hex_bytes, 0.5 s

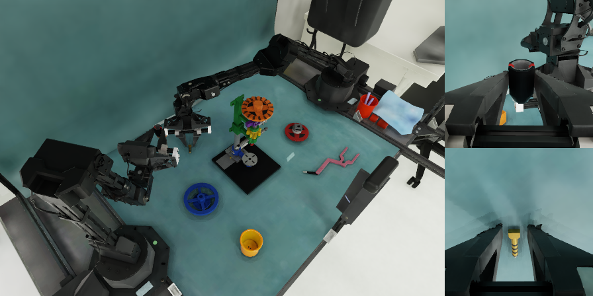R -113 812 630, 1 99 -13, 100 0 7, 21. L -187 662 552, 12 -1 99, 99 0 -12, 22. Camera 824, 0 80 60, 100 0 0

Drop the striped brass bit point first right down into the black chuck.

7C67DD69E8347EA7F7FFF800800800800800800E45
